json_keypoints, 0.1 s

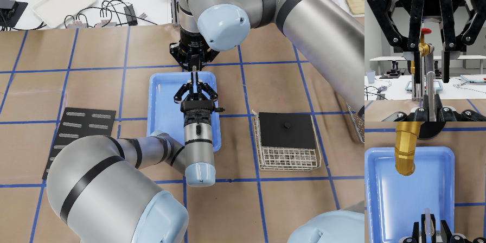R 603 -44 244, 0 0 -100, 1 -100 0, 30. L 594 -44 204, 100 1 0, 1 -100 0, 10. Camera 176 -17 806, 41 2 -91, -2 -100 -3
{"right": {"points": [602.9, -44.1, 364.0, 603.0, -19.1, 244.0, 603.3, -69.0, 244.0]}, "left": {"points": [474.2, -44.6, 203.5, 594.3, -58.8, 204.1, 594.1, -28.3, 204.1]}}

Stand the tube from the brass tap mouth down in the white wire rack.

{"right": {"points": [603.0, -44.0, 361.7, 603.0, -19.1, 241.7, 603.3, -69.1, 241.8]}, "left": {"points": [474.3, -45.6, 200.9, 594.4, -54.4, 201.5, 594.2, -34.3, 201.5]}}
